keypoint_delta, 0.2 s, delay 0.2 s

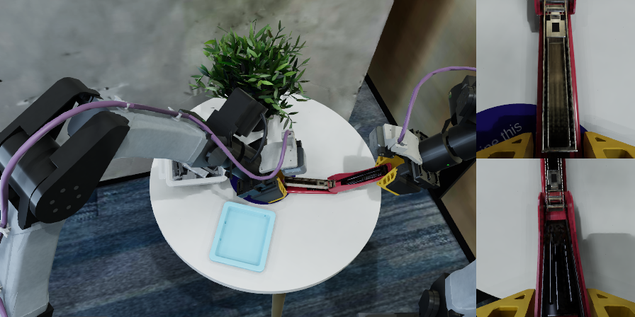R 269 659 387, -60 80 6, 7 -2 100, 26. L 91 705 393, 70 71 -3, -4 0 -100, 27. Camera 718, 1 84 54, 100 -1 0

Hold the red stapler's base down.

R500505498508506475509509508 L499500499498500482500501512
